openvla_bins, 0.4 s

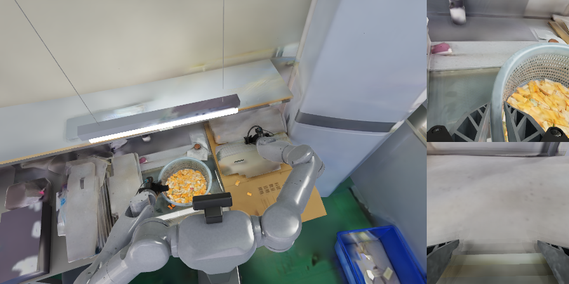R 232 -34 1492, -13 -25 96, 98 -18 9, 82. L -268 198 1282, 8 -30 95, 98 -13 -12, 14. Camera 1273, -3 -54 -84

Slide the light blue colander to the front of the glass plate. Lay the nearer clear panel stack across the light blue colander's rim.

129 129 128 128 127 128 253 130 132 125 128 128 128 0
